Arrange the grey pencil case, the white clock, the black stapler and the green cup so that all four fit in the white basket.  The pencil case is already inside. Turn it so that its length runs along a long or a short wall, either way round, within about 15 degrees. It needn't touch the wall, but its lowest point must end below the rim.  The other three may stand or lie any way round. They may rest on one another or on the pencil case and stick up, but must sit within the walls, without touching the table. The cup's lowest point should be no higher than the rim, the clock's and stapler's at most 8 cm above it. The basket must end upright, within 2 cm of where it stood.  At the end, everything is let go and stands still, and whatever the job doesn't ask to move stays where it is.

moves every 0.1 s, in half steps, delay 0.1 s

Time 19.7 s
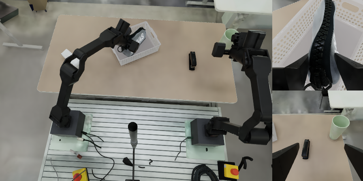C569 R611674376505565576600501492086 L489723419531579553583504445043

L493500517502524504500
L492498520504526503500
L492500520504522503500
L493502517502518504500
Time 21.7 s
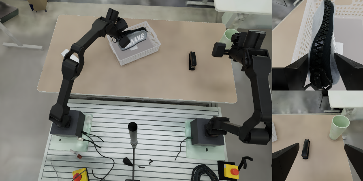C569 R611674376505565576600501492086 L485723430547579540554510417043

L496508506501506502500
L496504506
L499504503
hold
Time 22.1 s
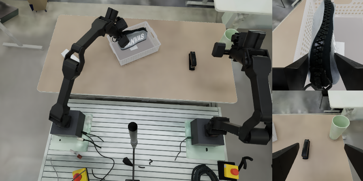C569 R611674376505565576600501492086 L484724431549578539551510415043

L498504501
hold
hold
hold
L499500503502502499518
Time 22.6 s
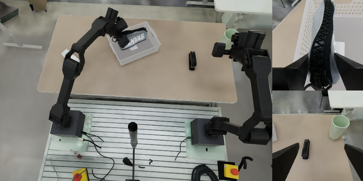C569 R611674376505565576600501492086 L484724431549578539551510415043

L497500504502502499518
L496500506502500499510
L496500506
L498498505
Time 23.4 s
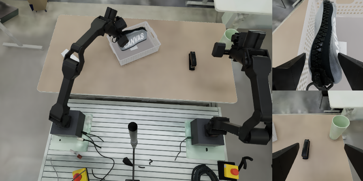C569 R611674376505565576600501492086 L483723432549578539551511415061

L487442482
L487450484502500499500
L490462489
L496482496
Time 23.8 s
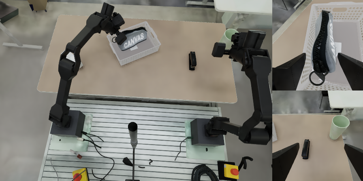C569 R611674376505565576600501492086 L481713430549577541551512415061

L499494498
hold
hold
hold
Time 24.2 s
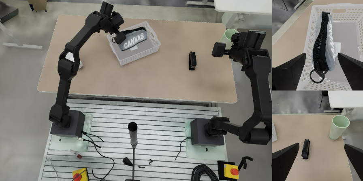C569 R611674376505565576600501492086 L480712429549577540551512415061

hold
L497500499
L488502499496494500500
L476502497491484500500
L462502495488474499500
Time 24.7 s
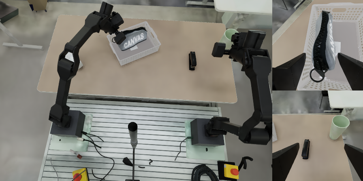C569 R611674376505565576600501492086 L479712429549578540553510416061

L449506492484464499500
L438508489481458498500
L430508486479452499500
L422510479479446499500
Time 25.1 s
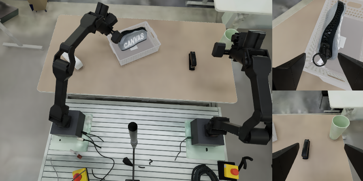C569 R611674376505565576600501492086 L469713427538582542573502431061

L416510475479442499500
L410512469479438499500
L407512462482434500500
L404510457485434501500
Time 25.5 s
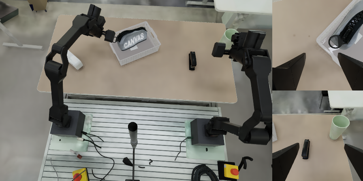C569 R611674376505565576600501492086 L451715421519588543594495467061

L404510452487432502500
L407510448489432501500
L409510445492434502500
L415510442495436503500
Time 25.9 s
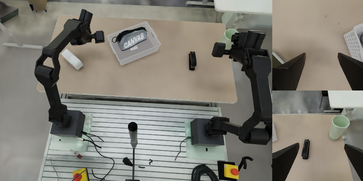C569 R611674376505565576600501492086 L432716410498592540599497514061

L418508440496440504500
L426508441497444504500
L433506447500450504500
L440506452502456504500
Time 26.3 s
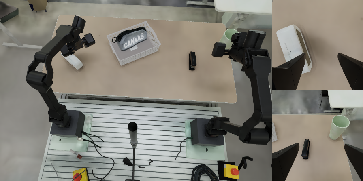C569 R611674376505565576600501492086 L417717399479592533585500552061

L452504457502462504500
L461504463502470504500
L471502474502478504500
L483500484501486502500
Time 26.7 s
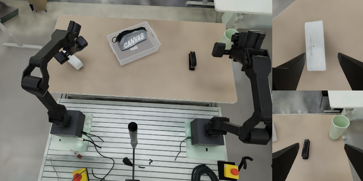C569 R611674376505565576600501492086 L408718391469591528570502571061

L495500494
hold
hold
hold
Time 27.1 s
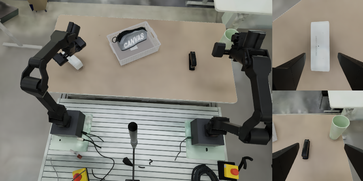C569 R611674376505565576600501492086 L406718389467591527567502574061

hold
L495512503501500502513
L494520505501500502513
L492524506500502500505
L494522505
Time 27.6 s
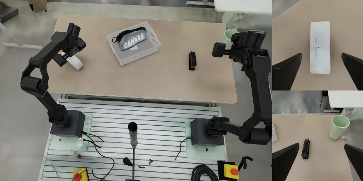C569 R611674376505565576600501492086 L405720390467590528567502574075

L494520505
L494516505
L496516504
L495516503
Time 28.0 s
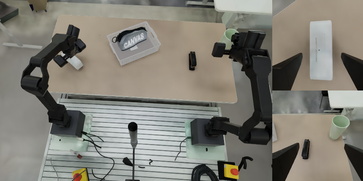C569 R611674376505565576600501492086 L404724390467590528567502574074

L497514504
L497512504
L497510504
L496510502
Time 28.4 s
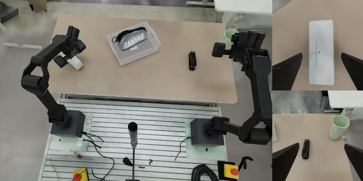C569 R611674376505565576600501492086 L403726391467590528567502574074

L498510501
L498508501
L498508501
L497508504
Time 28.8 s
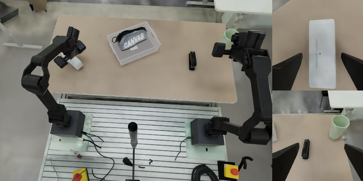C569 R611674376505565576600501492086 L403728391467590528567502574074

L497508504
L496510502
L498510501501500502500
L499510503
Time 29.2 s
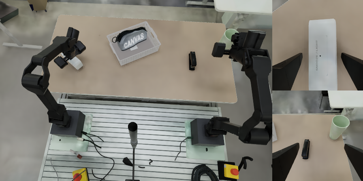C569 R611674376505565576600501492086 L402730392467590528567502574074

L497508504
L496508502
L499504503500500500493
L500502500500500500493
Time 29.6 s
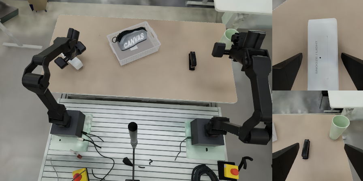C569 R611674376505565576600501492086 L402731392467590528567502574071

L500500500500500500486
L500502500500500500493
L501500502500500500486
L500500500500500500486
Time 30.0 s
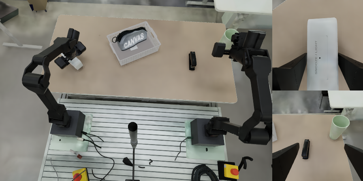C569 R611674376505565576600501492086 L402732392466590528567502574053

L501498502500500500486
L500500500500500500486
L500498500500500500493
L500500500500500500486
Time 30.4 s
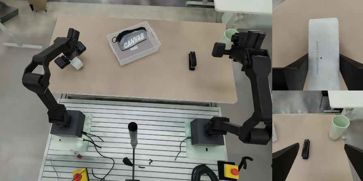C569 R611674376505565576600501492086 L402732392466590528567502574043

L498500501500500500493
L498500501500500500493
L503500501500500500493
hold
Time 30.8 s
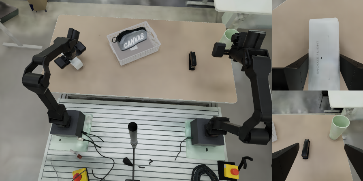C569 R611674376505565576600501492086 L402732392466590528567502574043

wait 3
L503480501
L504462500500504500490
L527444504500518500490
L552438510499530498490
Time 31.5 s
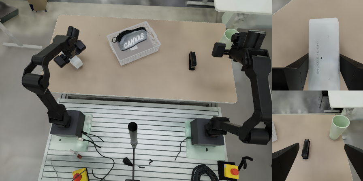C569 R611674376505565576600501492086 L403727392467590528569503573043

L566440511499538498490
L567442513499540498490
L569442512500540500490
L569442512502540499490
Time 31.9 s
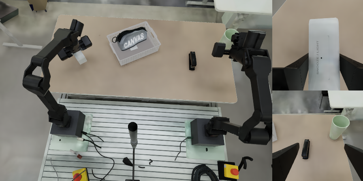C569 R611674376505565576600501492086 L415715395476591535585502552043

L571444511500540500490
L571444511500540500490
L569442512502540499490
L571442511502540499490
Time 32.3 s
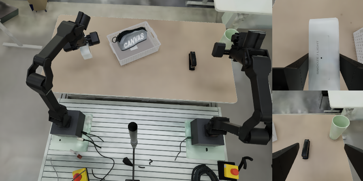C569 R611674376505565576600501492086 L429704398487591540596502527043

L573442512502540499490
L571442511503538501490
L568444510503538501490
L564446510503536501490
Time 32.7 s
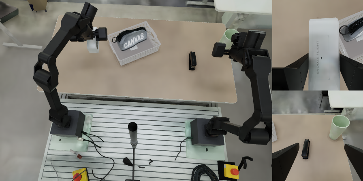C569 R611674376505565576600501492086 L444693401499590543600501500043

L548458507503526501490
L534472505503518501490
L515488504502508499490
L507496501
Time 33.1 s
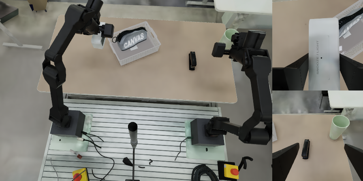C569 R611674376505565576600501492086 L453685403506590544598501483043

hold
hold
hold
hold
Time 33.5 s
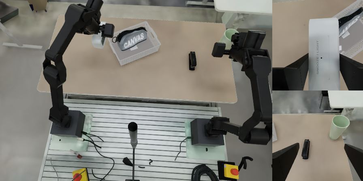C569 R611674376505565576600501492086 L453685403507590543598501482043

L506506504500504500490
L531518513501520502490
L565534523504538503490
L593552529506556504490
L609560530511566504490
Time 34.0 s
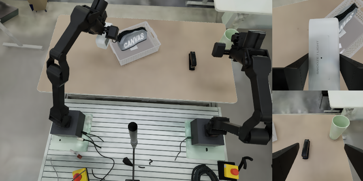C569 R611674376505565576600501492086 L461690406514589543594502465043

L616568526513570503490
L615566518515568504490
L601560509514560502490
L579548505513546503490
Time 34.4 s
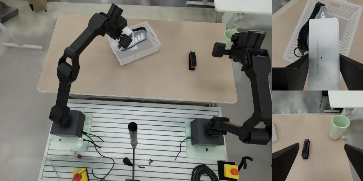C569 R611674376505565576600501492086 L484704411532586539568508427043

L548530503507528501490
L521510501504512498490
L504500500
hold
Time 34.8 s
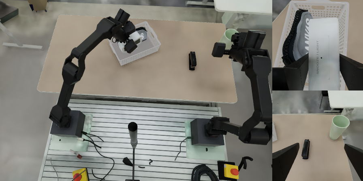C569 R611674376505565576600501492086 L493710411539585536554511416043

hold
hold
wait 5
L501510502499502503490
L501522502497502504490
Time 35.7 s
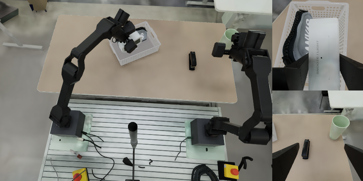C569 R611674376505565576600501492086 L493710411539585536553511416043

L501524502
L499528503495502503490
L502528504495502503490
L502530504496502504490
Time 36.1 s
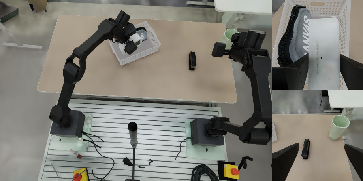C569 R611674376505565576600501492086 L493714411538586533552510415043

L501524502
L501522502496500502490
L499522503
L501524502496500502490
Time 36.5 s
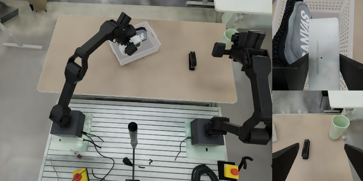C569 R611674376505565576600501492086 L493719411537588531551509415043

L501522502
L501520502497500504490
L498512501
L498510501
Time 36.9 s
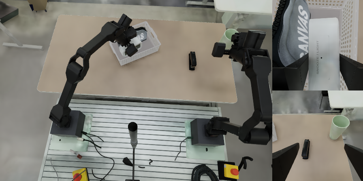C569 R611674376505565576600501492086 L493723412536589530551508414043

L500514500
L499516503498500501490
L501512502
L499510503498500501490
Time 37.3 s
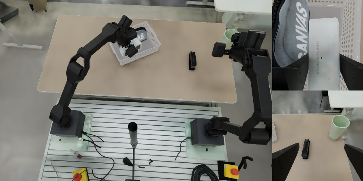C569 R611674376505565576600501492086 L493725412535589529551508414043

L500514500
L500510500
L498512501499500503490
L500510500
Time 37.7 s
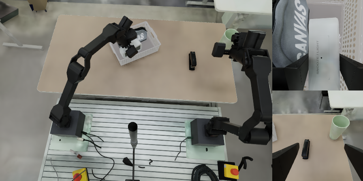C569 R611674376505565576600501492086 L493727412535589528551507414043

L500508500
L499508503498498501490
L499510503
L498512501
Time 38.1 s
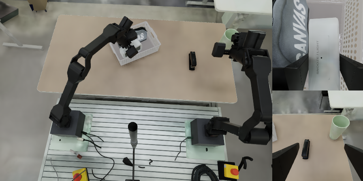C569 R611674376505565576600501492086 L494728412535590528551507414043

L500512500
L500514500498500501490
L500506500
L500506500
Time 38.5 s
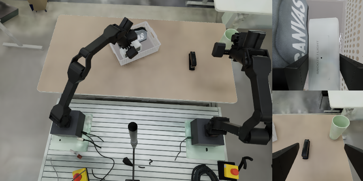C569 R611674376505565576600501492086 L493730412534590527551507414043

hold
hold
hold
L499502498499500503514
L500500500500500500513
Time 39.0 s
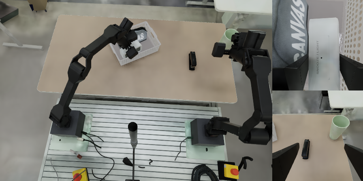C569 R611674376505565576600501492086 L494730412534590527551507414044

L498500501500500500509
hold
hold
hold
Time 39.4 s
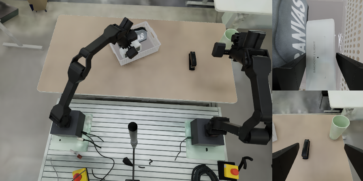C569 R611674376505565576600501492086 L493730412534590527551507414054

hold
L495486498
L489470496
L475444486504500498500
L464426478505498497500
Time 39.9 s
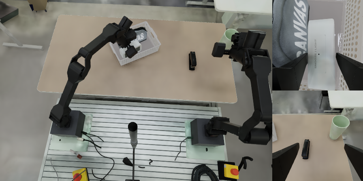C569 R611674376505565576600501492086 L492726411534590527552507415054

L452426462506496495500
L443432448506496495500
L439434441506494495500
L439436441506494495500
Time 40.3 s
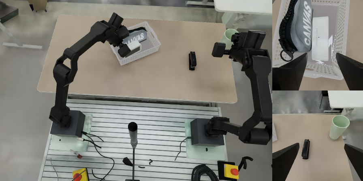C569 R611674376505565576600501492086 L482712403536588532554509416054

L441434440508494494500
L439434441508492494500
L438434439506492495500
L438436439506492495500
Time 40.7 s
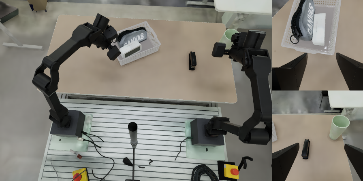C569 R611674376505565576600501492086 L470698392538584538558510419054

L443442446506492495500
L448448450504492496500
L461460463505494497500
L473472473
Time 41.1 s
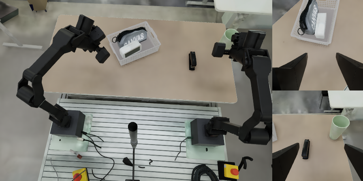C569 R611674376505565576600501492086 L459686382538581544563512423054

L487486487
L497496495
hold
hold
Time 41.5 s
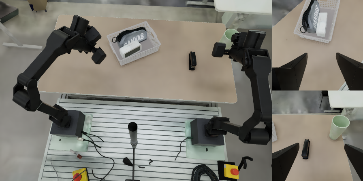C569 R611674376505565576600501492086 L456684379538581545564513424054

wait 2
R498504505
R495518516
R488536529
R482556540502498499500
R474570547
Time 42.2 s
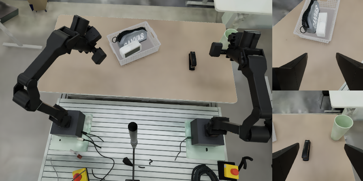C569 R609678379505565576600501493086 L456684379538581545564513424054

R468584548502498499500
R463592543504498498500
R462594535
R459596525504498500500
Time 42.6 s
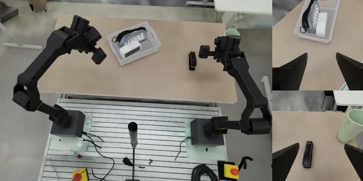C569 R602696388504563577600499495086 L456684379538581545564513424054

R458592514
R462588504504498500500
R469576496
R473562491502498499500
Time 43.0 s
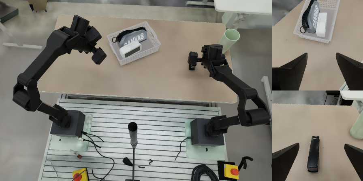C569 R595714390503561579600499496086 L456684379538581545564513424054

R480542492
R488526495503498501500
R496512497
R499504498
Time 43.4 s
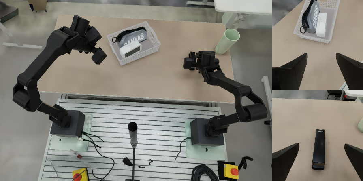C569 R591722389503560580600499497086 L456684379538581545564513424054

hold
hold
hold
hold
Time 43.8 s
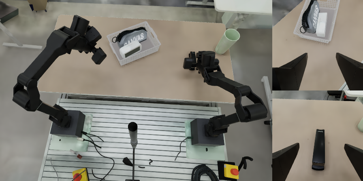C569 R591722389503559580600499497086 L456684379538581545564513424054

R500512504497502499492
R499520512499502498492
R498520514500502500485
R500518513500502500486
R499516512500502500493
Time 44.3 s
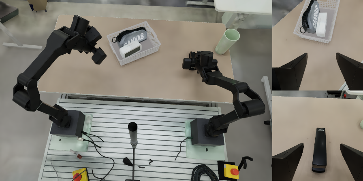C569 R591726390504560580600499496063 L456684379538581545564513424054

R499514512500500500505
R498514510
R500514509
R498510510
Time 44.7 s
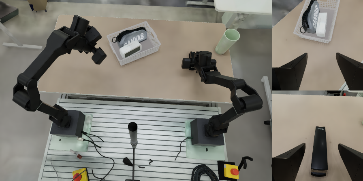C569 R591729392505561579600499495062 L456684379538581545564513424054

R497508508
R499508507
R501508506500502500500
R501506506
